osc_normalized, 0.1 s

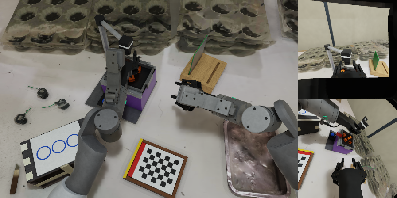R 479 -75 194, 63 62 -47, 74 -29 60, 35. L 594 77 234, 99 -16 -5, -16 -99 0, 44. Camera 125 21 752, 51 -1 -86, -3 -100 0

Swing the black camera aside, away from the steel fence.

[0.012, 0.167, -0.048, -0.009, -0.151, 0.078, 0.06, -0.011, 0.018, 0.001, -0.001, 0.001, -0.027, 0.03]
